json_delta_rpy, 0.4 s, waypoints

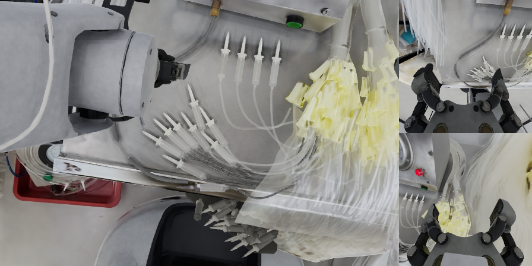R 457 -240 144, 79 12 -60, 17 -98 2, 121. L 392 171 110, 21 0 -98, 0 -100 0, 119. Camera 284 69 763, 3 1 -100, 15 -99 0

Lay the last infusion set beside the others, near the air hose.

{"left": {"position": {"x": -0.1, "y": 3.2, "z": 2.0}, "rotation": {"roll": -0.1, "pitch": -0.1, "yaw": 0.1}, "grip": 1.00}}
